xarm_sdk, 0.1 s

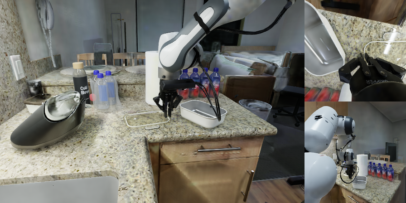R 592 294 30, -1 -1 -100, -6 100 -1, 16. Camera -73 533 360, 91 -23 -36, -24 -97 1
arm.set_servo_cartesian([592.1, 293.6, 29.9, -179.6, -0.5, -176.6])
arm.set_gripper_position(149)

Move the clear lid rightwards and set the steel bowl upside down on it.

arm.set_servo_cartesian([586.2, 292.8, 97.1, -179.9, -0.5, -176.8])
arm.set_gripper_position(0)
